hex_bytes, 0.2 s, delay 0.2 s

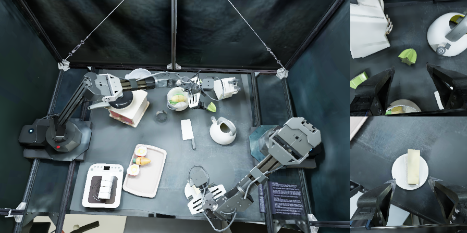R 116 969 98, -18 91 37, 88 -2 47, 62. L 160 958 513, 66 75 -5, -7 -1 -100, 62. Camera 1040, 2 91 41, 100 -2 0

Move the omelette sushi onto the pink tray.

8007FB7FE8008008000007FE8037F88067FB802000
